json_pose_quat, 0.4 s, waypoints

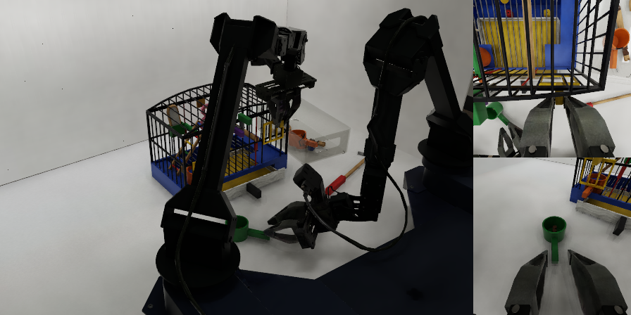R 146 42 37, 72 53 -44, 60 -80 1, 30. L 330 -119 164, 13 1 -99, 4 -100 0, 12. Camera -485 553 668, 72 -48 -50, -56 -83 0
{"right": {"position": [0.146, 0.042, 0.037], "rotation": [0.162, -0.805, -0.270, -0.503], "gripper": 0.030}, "left": {"position": [0.330, -0.119, 0.164], "rotation": [0.002, -0.998, -0.022, -0.067], "gripper": 0.012}}

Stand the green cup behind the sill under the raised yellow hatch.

{"right": {"position": [0.156, 0.053, 0.013], "rotation": [0.165, -0.804, -0.269, -0.505], "gripper": 0.031}, "left": {"position": [0.330, -0.119, 0.163], "rotation": [0.001, -0.997, -0.022, -0.067], "gripper": 0.000}}
